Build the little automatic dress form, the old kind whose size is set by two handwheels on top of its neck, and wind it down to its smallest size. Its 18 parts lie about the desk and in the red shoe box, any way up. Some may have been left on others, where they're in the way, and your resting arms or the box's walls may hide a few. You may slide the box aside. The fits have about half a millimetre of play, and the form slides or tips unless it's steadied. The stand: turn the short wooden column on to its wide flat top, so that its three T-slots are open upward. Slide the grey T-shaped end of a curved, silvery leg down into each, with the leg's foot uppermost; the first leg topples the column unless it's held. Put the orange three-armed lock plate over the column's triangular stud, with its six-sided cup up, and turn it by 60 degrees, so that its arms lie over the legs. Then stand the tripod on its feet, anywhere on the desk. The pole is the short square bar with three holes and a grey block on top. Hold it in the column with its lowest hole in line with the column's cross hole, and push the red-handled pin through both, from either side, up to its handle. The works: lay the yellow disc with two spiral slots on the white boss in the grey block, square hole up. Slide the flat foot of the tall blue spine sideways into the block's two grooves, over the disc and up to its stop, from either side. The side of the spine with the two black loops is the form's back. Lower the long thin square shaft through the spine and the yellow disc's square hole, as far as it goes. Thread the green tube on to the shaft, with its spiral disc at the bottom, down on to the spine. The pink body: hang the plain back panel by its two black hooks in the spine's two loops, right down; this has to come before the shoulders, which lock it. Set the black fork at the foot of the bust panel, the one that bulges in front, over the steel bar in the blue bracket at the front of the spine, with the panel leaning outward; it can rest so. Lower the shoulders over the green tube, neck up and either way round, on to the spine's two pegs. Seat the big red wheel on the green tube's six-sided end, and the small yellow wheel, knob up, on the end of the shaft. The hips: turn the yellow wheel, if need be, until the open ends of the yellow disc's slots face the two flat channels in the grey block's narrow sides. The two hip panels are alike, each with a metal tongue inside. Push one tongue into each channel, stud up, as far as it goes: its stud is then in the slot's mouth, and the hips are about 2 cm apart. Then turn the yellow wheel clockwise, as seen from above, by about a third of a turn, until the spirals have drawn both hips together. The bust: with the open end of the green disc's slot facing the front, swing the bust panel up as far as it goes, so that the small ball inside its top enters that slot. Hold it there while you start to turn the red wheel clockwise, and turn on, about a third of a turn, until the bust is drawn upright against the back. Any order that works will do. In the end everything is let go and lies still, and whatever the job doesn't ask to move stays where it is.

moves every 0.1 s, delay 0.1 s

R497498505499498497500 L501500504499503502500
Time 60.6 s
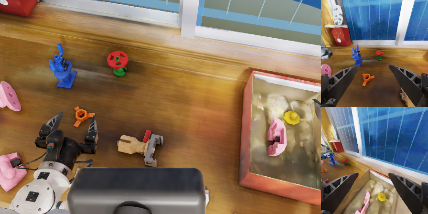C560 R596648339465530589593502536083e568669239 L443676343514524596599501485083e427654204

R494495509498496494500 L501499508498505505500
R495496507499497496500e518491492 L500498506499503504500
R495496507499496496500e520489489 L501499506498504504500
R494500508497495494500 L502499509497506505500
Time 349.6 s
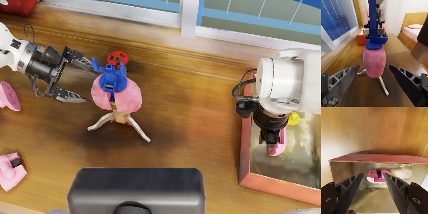C560 R568681330513599499516499599055e594566284 L454669361585550482478503402082e396594304

R509504498499499496500e492494505
R509503498500500496500
R507503498
R506504498500499498500
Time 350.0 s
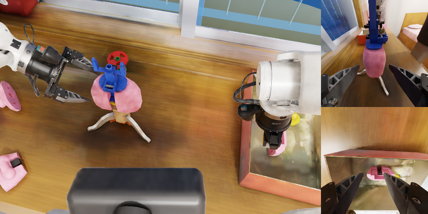C560 R572682330517598498515499599055e592564285 L454669361585550482478503402082e396594304

R506503498499499498500
R505503498499500498500
R505502499500500498500
R505502499e493495504
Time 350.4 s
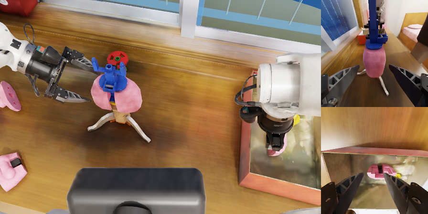C560 R574683329520598497515500599055e591564286 L454669361585550482478503402082e396594304

R504502499500499498500e492494504
R505501499
R504502499500500498500
R504502499
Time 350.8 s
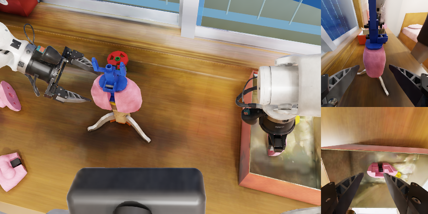C560 R575684328522598497515500599055e590563287 L454669361585550482478503402082e396594304

R503502499500499499500
R504502500500499498500
R504502499e493497504
R504502499499500498500
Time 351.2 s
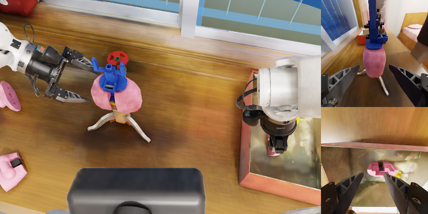C560 R577685328524597497515500599055e589563288 L454669361585550482478503402082e396594304

R505501499
R503501500
hold
hold
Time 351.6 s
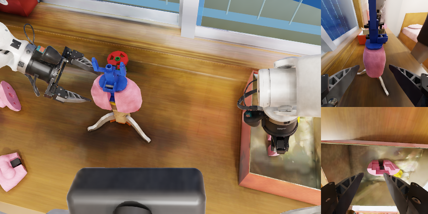C560 R578685328525597496515500599055e587563289 L454669361585550482478503402082e396594304

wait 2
R500505498500499499493
R501509497500500499493
R500511497
R499507498
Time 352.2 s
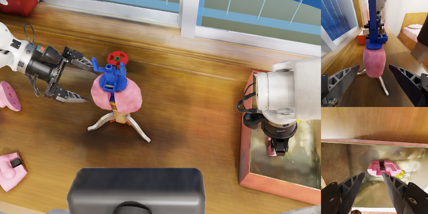C560 R579687327527596496514500599049e587564290 L454669361585550482478503402082e396594304

R500506499
R501507500e495501506
R501508500e495501507
R502506499
